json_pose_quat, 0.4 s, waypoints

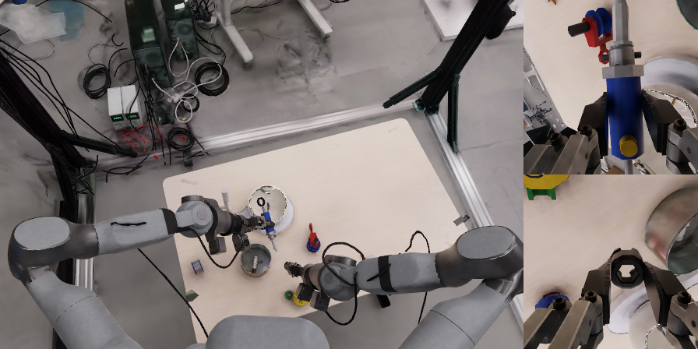R 360 -85 75, 35 36 -86, 4 92 40, 29. L 468 -7 146, 27 -67 -69, 0 72 -69, 26. Camera 35 15 1315, 46 1 -89, 6 -100 2
{"right": {"position": [0.360, -0.085, 0.075], "rotation": [0.171, 0.058, 0.964, 0.196], "gripper": 0.029}, "left": {"position": [0.468, -0.007, 0.146], "rotation": [0.127, -0.053, 0.919, -0.370], "gripper": 0.026}}

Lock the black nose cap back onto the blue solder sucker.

{"right": {"position": [0.347, -0.084, 0.089], "rotation": [0.244, 0.073, 0.924, 0.286], "gripper": 0.000}, "left": {"position": [0.439, 0.029, 0.129], "rotation": [0.055, -0.163, 0.902, -0.396], "gripper": 0.000}}
